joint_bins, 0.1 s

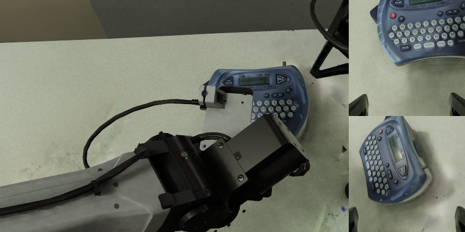R joints 14 123 102 -66 -42 -51, 384 -67 114, -12 65 -75, 89 -27 -38, 91. L joints -58 83 49 -34 -32 -48, 236 69 93, 61 2 -79, -5 -100 -6, 76. Camera -31 2 710, 45 20 -87, 9 -98 -18

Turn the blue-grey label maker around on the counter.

131 144 148 116 125 118 234 124 137 130 133 125 124 198
